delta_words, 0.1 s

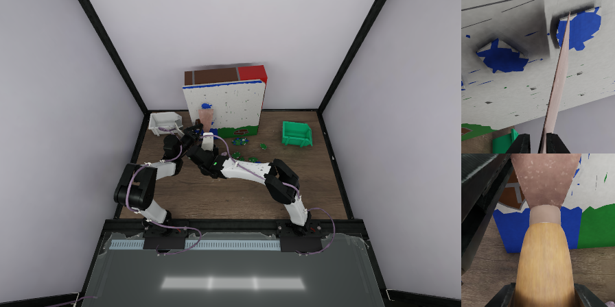R -120 763 519, -12 40 91, 99 7 10, 28. L -149 719 593, 58 -5 82, 23 -95 -22, 8. Camera 958, -1 85 52, 100 1 0

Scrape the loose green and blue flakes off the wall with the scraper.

R right 5 down 16 away 2 tipnear 2 ccw 2 tipright 3 close 28 L right 2 down 18 away 3 tipnear 2 cw 1 tipleft 2 close 4
